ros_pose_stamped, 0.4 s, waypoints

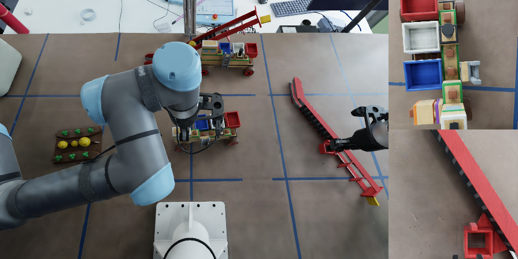R 304 -562 84, 1 1 -100, -7 -100 -1, 25. L 362 13 182, 0 0 -100, -100 2 0, 1. Camera 184 -5 699, 32 -2 -95, -3 -100 1
right_pose: {position: {x: 0.3040, y: -0.5616, z: 0.0843}, orientation: {x: -0.999, y: 0.037, z: -0.004, w: 0.005}}
right_gripper: {position: 0.0248}
left_pose: {position: {x: 0.3621, y: 0.0131, z: 0.1817}, orientation: {x: 0.700, y: -0.714, z: 0.002, w: 0.001}}
left_gripper: {position: 0.0006}

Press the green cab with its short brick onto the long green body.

right_pose: {position: {x: 0.3041, y: -0.5614, z: 0.0843}, orientation: {x: -0.999, y: 0.037, z: -0.004, w: 0.005}}
right_gripper: {position: 0.0245}
left_pose: {position: {x: 0.3632, y: 0.0136, z: 0.2261}, orientation: {x: 0.707, y: -0.708, z: 0.001, w: 0.001}}
left_gripper: {position: 0.0001}
